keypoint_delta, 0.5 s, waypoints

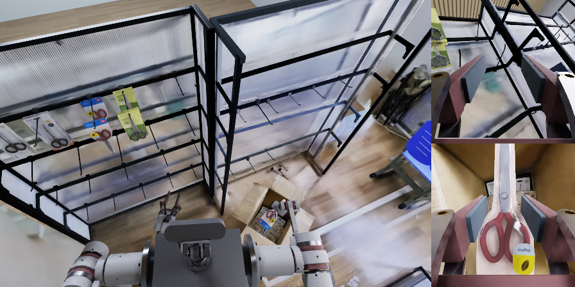R 409 1547 537, 14 95 26, 72 9 -69, 41. L -199 1132 470, 33 -60 73, 90 44 -4, 44. Camera 1995, 1 82 57, 100 -1 0

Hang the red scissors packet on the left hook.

R460425484507502475458493547 L519529484543561492549544524
